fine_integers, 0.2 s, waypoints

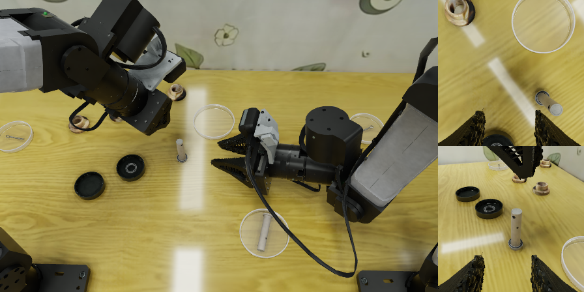R 212 5 70, 25 94 -24, 97 -26 -1, 37. L 267 120 104, 34 -24 -91, -58 -81 0, 40. Camera -86 1 564, 54 2 -84, 2 -100 0
21171,496,6959,-16013,-12145,-12449,3680,26667,12039,10377,28113,-9004,6120,4016

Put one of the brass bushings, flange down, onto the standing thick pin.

21178,503,6967,-16011,-12145,-12452,3706,29674,18029,10672,29017,-6549,6252,4304
